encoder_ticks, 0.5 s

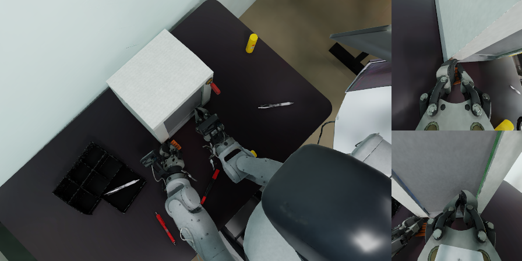R joints -93 -93 60 -96 -96 36 -2, 466 -86 164, 99 -13 -4, -13 -99 0, 0. L joints 89 -95 -79 -90 65 -6 -25, 463 60 46, 77 -43 -46, -17 -85 50, 0. Camera 253 126 1334, 14 -13 -98, -70 -71 0
988,994,2735,961,953,2461,2023,0,3065,971,1148,1030,2787,1983,1759,0

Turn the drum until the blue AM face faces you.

1040,967,2757,1010,957,2478,2029,0,3065,971,1148,1030,2787,1983,1760,0
